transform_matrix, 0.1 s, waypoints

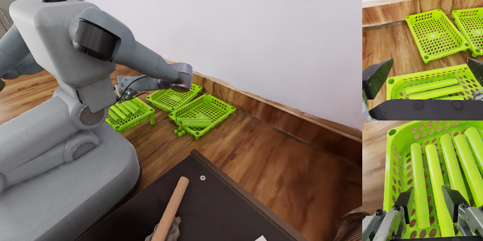R 207 244 174, -4 69 -73, 96 -18 -23, 42. L 304 325 381, 79 -23 -57, -28 -96 -1, 101. Camera -249 -723 866, 58 49 -66, 64 -77 0
right matrix: 0.287 0.957 -0.043 0.207 0.705 -0.180 0.686 0.244 0.649 -0.227 -0.726 0.174; gripper: 0.042
left matrix: 0.542 -0.278 0.793 0.304 -0.162 -0.961 -0.226 0.325 0.825 -0.006 -0.565 0.381; gripper: 0.101

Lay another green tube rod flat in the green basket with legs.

right matrix: 0.398 0.909 0.120 0.276 0.638 -0.368 0.676 0.243 0.659 -0.193 -0.727 0.174
